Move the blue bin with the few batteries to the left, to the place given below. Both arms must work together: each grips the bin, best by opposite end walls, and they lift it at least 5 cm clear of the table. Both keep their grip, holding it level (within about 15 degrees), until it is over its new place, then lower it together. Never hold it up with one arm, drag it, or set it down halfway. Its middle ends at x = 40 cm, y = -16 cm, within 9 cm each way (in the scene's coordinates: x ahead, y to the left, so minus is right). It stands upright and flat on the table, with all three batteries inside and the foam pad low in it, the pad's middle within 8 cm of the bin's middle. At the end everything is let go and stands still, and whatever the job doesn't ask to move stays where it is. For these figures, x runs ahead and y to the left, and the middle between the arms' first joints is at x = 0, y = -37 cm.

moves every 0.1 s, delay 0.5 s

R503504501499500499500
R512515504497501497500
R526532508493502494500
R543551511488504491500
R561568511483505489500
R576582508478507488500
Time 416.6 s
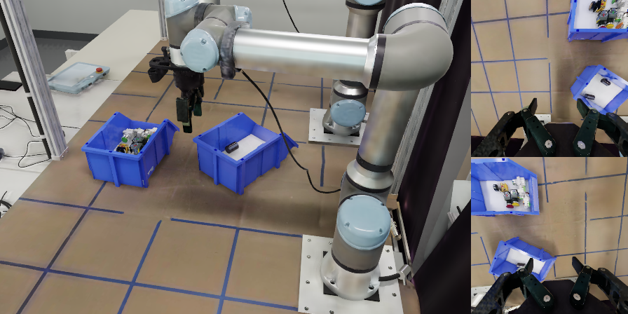C536 R479646589505600495528503596088 L470644478503600495521504598087

R589590500474510488500
R572571497479508491500
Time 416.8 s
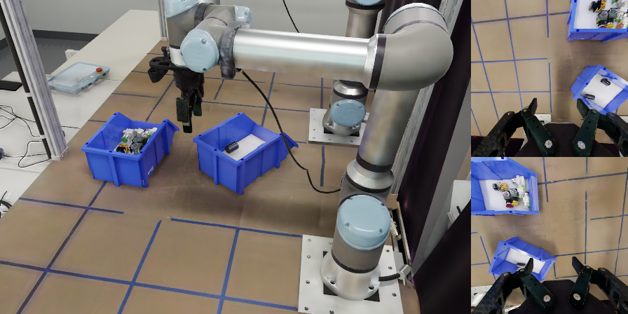C536 R480648590507600494528504596088 L470644478503600495521504598087

R577572488476510492500
R579571478474512493500
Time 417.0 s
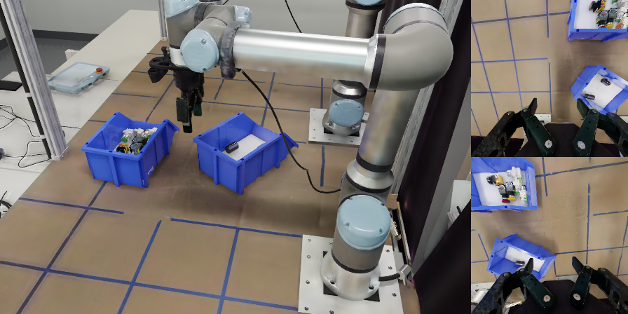C536 R486655591511599489530508595088 L470644478503600495521504598087

R584574467471514494500
R584572457470516496500
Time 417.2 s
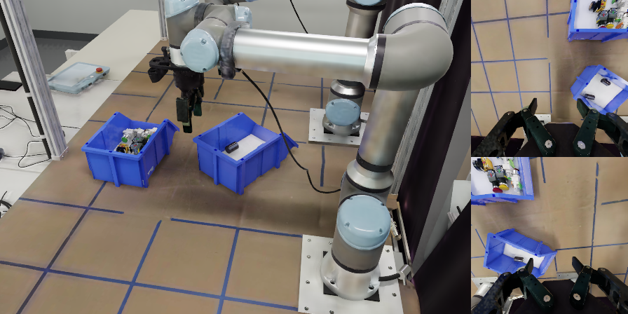C536 R496665592516596479533515593088 L470644478503600495521504598087

R578565450471517498500
R566555449474516499500
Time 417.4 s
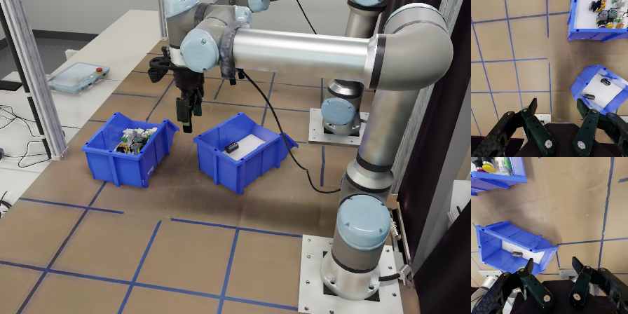C536 R505675592519593469538522590088 L470644478503600495521504598087

R552544453478514500500
R536531463484511501500
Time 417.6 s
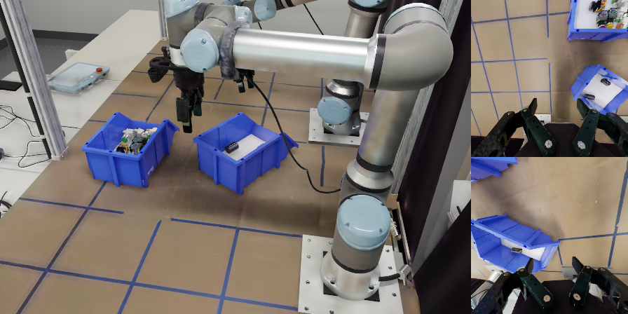C536 R515683589520589458543531585088 L470644478503600495521504598087

R522519475490507501500
R512511485494505501500
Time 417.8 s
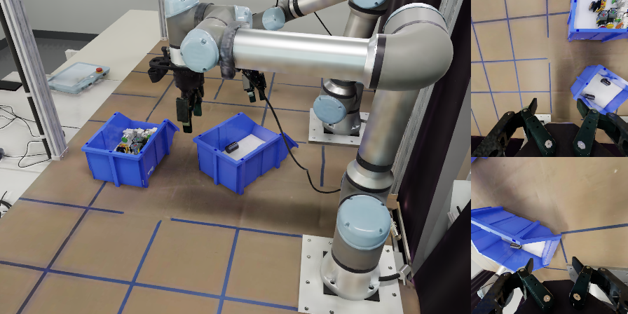C536 R525692584518582446549540577088 L470644478503600495521504598087

R506505492497502501500
R503502496
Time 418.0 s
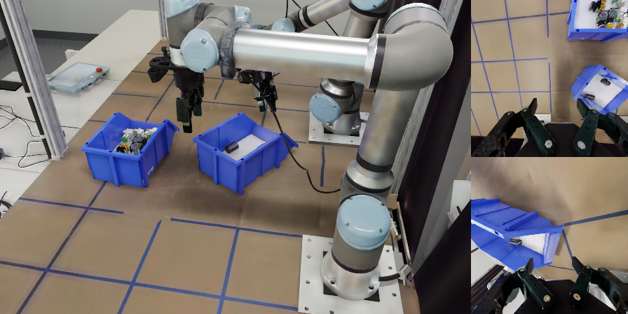C536 R533699578514575436554548569088 L470644478503600495521504598087

R501501498
hold
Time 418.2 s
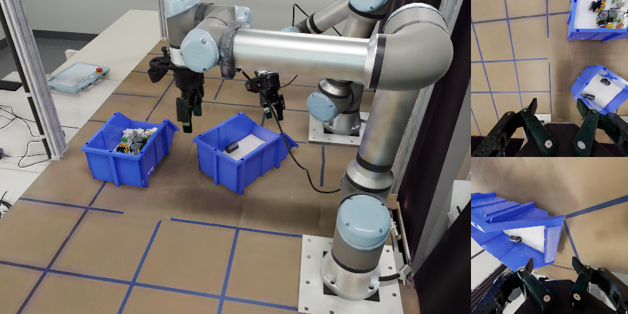C536 R537702573511571431557553563088 L470644478503600495521504598087

hold
hold
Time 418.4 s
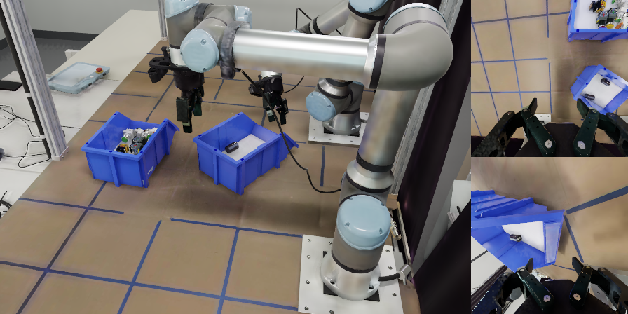C536 R539703572510570429558554561088 L470644478503600495521504598087

hold
hold
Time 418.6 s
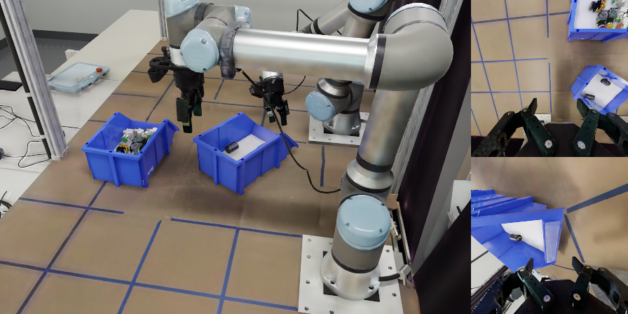C536 R539703571510569429558555561088 L470644478503600495521504598087

L500508508500504500500
L500530530501513500500
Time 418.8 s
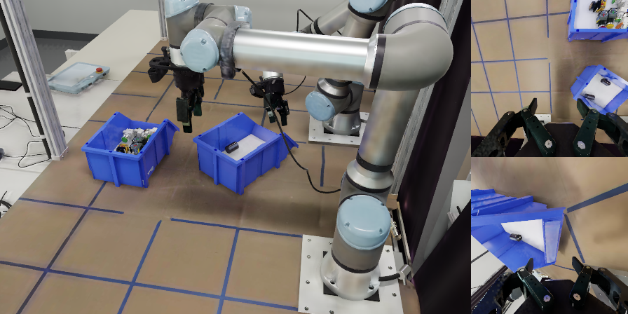C536 R539703571509569429557555561088 L470644478503600495521504598087

L504560559503525501500
L514589587504537501500
L514578575503532501500
L526588583504536501500
L534586579503535501500
L535576568503531500500
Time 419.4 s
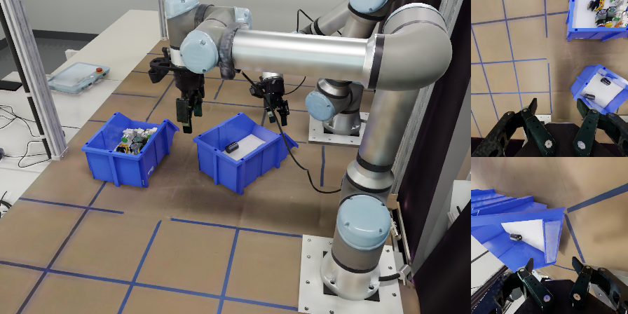C536 R539704571509569429557555561088 L470648482502600495526504596087

L528555550502523500500
L519535531501515500500
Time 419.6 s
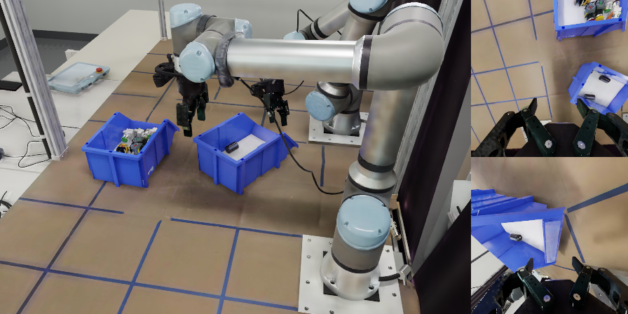C536 R539704571509569429557555561088 L471659492501600497541503591087

L511519517501508500500
L505509508501504500500
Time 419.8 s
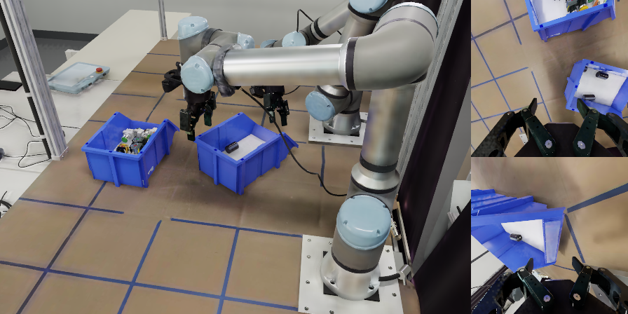C536 R539703571509569429557555561088 L474668501500600498553502585087

L503505504
L501502502
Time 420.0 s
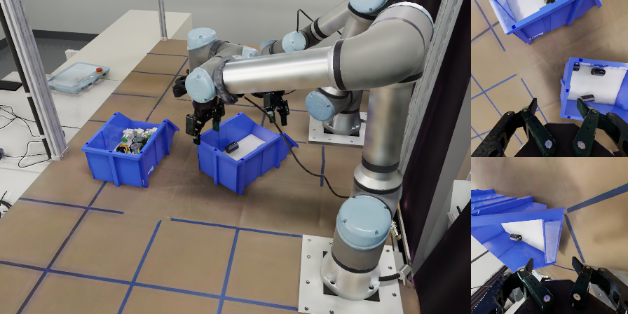C536 R539703571509569429557555561088 L479678510500600499564501577087

hold
hold
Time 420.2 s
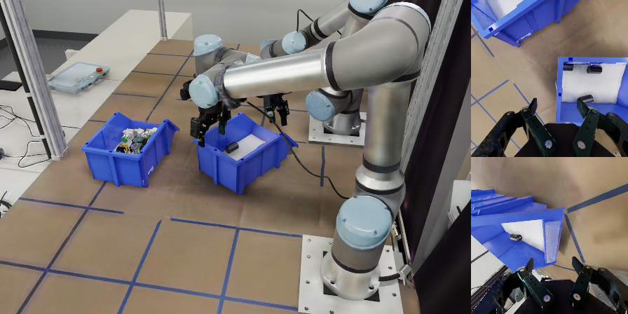C536 R539703571509570429557555561088 L481681513500600499568500573087

hold
hold
